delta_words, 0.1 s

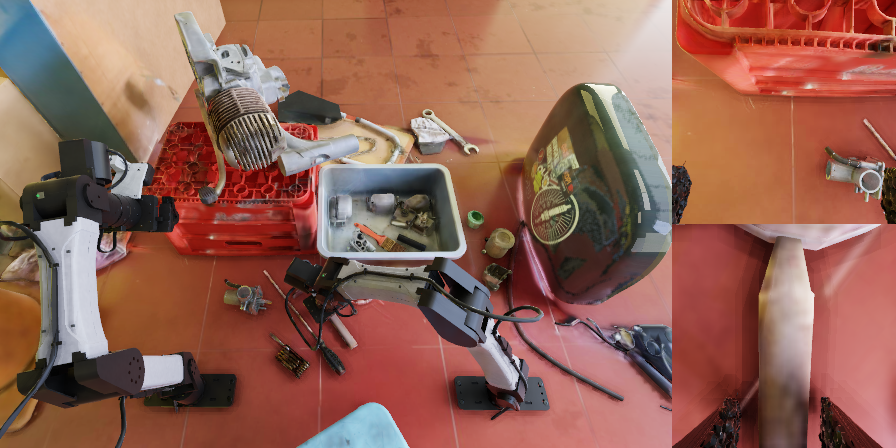R -37 921 339, -9 99 13, 81 0 58, 39. L -379 621 421, 3 88 48, 100 -3 -2, 94. Camera 937, -1 84 54, 100 1 0

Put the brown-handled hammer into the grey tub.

R right 1 down 3 away 3 tipaway 0 open 1 L right 0 tipaway 0
